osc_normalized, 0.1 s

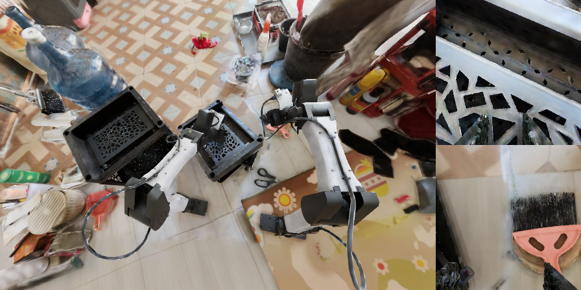R 460 -119 203, 46 26 -85, 50 -87 0, 66. L 375 115 129, 50 -33 -80, -29 -93 20, 27. Camera 89 16 777, 31 15 -94, 19 -98 -10

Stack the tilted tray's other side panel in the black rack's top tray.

[0.000, 0.000, 0.000, 0.000, 0.000, 0.000, -0.41, 0.002, 0.007, 0.078, 0.000, 0.000, 0.000, 1.00]
